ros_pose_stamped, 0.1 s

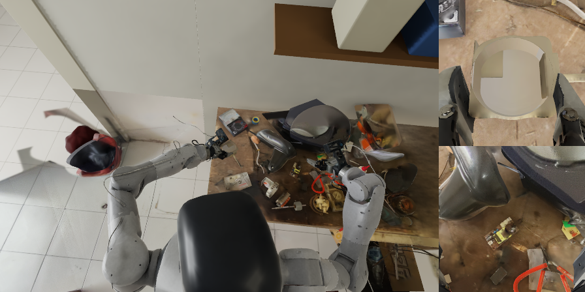R 458 -439 229, 76 33 -56, 39 -92 -1, 126. L 553 -40 66, 44 -75 -50, -84 -54 6, 75. Camera 27 9 1152, 44 0 -90, 3 -100 2
right_pose: {position: {x: 0.4585, y: -0.4395, z: 0.2286}, orientation: {x: -0.866, y: -0.175, z: -0.459, w: 0.098}}
right_gripper: {position: 0.1262}
left_pose: {position: {x: 0.5527, y: -0.0401, z: 0.0660}, orientation: {x: 0.767, y: -0.403, z: 0.424, w: 0.263}}
left_gripper: {position: 0.0747}

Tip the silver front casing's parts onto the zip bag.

left_pose: {position: {x: 0.5709, y: -0.0337, z: 0.0465}, orientation: {x: 0.774, y: -0.386, z: 0.446, w: 0.230}}
left_gripper: {position: 0.0579}
